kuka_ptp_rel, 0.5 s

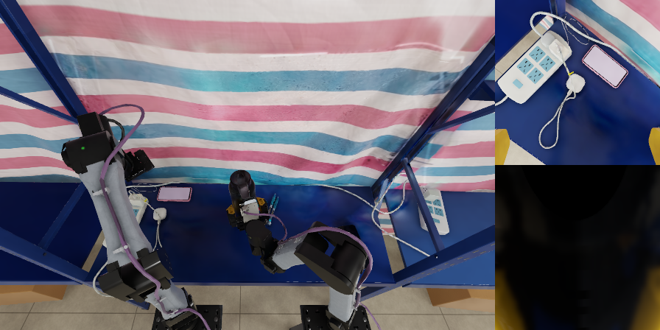R joints 52 109 36 62 36 2, 347 57 119, 95 26 -15, 28 -96 9, 90. L joints 28 97 122 -89 0 -12, 314 394 332, 40 20 -89, 62 -78 10, 93. Camera -71 71 876, 62 -2 -78, 0 -100 3

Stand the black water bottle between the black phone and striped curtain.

R: PTP_REL {A1 -15.38, A2 -3.31, A3 -4.03, A4 -2.38, A5 14.89, A6 1.97}
R: GRIP(70.5)
L: PTP_REL {A1 0.08, A2 0.17, A3 0.02, A4 0.19, A5 0.13, A6 0.33}
L: GRIP(93.0)
